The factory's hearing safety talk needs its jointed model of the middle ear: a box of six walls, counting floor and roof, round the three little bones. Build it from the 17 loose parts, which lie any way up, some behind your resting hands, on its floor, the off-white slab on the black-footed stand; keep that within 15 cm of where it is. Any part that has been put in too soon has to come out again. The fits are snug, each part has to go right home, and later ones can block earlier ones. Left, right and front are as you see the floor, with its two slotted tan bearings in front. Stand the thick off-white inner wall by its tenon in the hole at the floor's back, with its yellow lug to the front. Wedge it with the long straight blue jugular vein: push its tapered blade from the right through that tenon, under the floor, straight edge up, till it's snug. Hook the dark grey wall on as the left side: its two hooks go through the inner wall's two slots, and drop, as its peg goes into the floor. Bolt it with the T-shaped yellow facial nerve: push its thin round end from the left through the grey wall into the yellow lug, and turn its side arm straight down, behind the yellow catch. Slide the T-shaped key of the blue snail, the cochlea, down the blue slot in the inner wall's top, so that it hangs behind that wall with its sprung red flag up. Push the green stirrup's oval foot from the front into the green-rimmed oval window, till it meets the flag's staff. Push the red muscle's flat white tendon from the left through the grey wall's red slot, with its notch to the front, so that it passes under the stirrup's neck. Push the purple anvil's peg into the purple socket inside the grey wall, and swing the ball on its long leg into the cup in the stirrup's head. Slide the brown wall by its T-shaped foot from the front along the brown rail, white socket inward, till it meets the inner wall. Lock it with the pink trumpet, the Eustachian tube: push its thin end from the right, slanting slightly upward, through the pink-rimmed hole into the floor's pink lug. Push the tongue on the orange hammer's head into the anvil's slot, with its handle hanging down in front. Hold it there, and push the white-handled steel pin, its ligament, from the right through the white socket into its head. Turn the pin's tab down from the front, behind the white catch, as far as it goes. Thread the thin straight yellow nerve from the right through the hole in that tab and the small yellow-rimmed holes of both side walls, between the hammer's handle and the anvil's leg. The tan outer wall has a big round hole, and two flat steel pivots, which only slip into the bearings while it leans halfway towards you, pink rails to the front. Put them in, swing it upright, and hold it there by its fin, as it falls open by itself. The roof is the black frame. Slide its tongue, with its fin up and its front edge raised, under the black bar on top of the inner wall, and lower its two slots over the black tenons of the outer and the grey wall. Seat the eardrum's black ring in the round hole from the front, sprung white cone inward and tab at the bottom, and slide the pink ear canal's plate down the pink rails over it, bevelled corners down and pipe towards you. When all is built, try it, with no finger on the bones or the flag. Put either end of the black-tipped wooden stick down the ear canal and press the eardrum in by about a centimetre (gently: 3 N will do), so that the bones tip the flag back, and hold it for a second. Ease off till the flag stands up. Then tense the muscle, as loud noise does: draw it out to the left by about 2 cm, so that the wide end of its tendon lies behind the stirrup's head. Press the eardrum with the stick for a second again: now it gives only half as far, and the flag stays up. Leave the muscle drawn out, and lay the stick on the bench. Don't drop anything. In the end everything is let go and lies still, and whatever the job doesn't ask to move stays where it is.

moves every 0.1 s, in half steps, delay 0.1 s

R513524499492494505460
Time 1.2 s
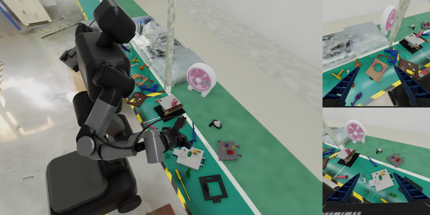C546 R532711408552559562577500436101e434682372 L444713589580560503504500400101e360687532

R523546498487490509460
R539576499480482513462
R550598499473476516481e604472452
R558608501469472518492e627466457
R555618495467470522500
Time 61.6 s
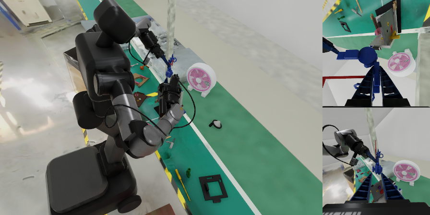C546 R514684488499501600598519500026e486660362 L516690523559573465491549587016e424659585

R499496539
R499498539
R498498522501500498474
R499498509501500498474
R500500500500500500487
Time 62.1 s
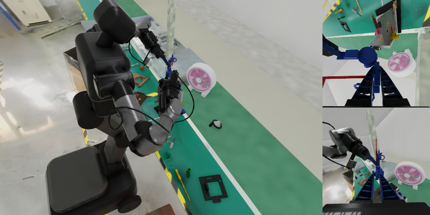C546 R514684496499500600598518501011e490665366 L516690523559573465491549587016e424659585

R500500500500500500494
R500500500500500500494
R500500500500500500494
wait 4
L500500500500500500515
L500500500500500500515
L500500500500500500513
hold
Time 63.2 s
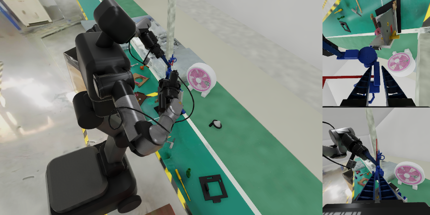C546 R514684496499500600598518501008e490665367 L516690523559573465491549587028e423659585

hold
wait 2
L485480509
L469462518
L457450530496496500500
L448448533491494504500
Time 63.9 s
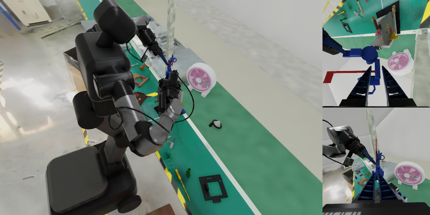C546 R514684496499500600598518501008e491664367 L511685524559572464491550586030e419656586

R517498485492486495494 L451482526475486510500
R531494470483472489494 L460514515459478516500
R563484486468470472494 L457538508450472523500
R575472509460468463494 L460540510449468524500
R580466531459474453494 L459546509449468529500
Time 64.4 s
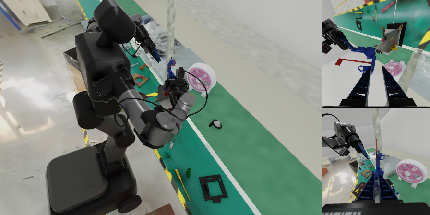C546 R520683493481518597598511517008e502650371 L500685527557566451471572563030e401655586

R575472543461482449494 L458548507447468528500e430552468
R565482546464484449494 L460550508447466528500e429556459
R558496544466484450494 L460550508445464527500
R551518532462482459494 L461550509447464528500
R546532524458482469494 L460552508447464528500
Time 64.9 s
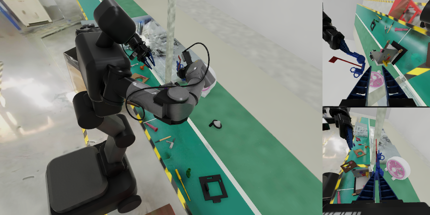C546 R536683501481559578591481536008e517636389 L489696528558552438440580511030e383667577

R535544515456486487494 L461550509447464528500
R525548509456490503494 L461550509447464528500
R517546506460496510494e521510601 L464548508448462526500
R511540509466500512494e514512594 L462548507448462526500
R495538504483502508494 L461548506448462526500
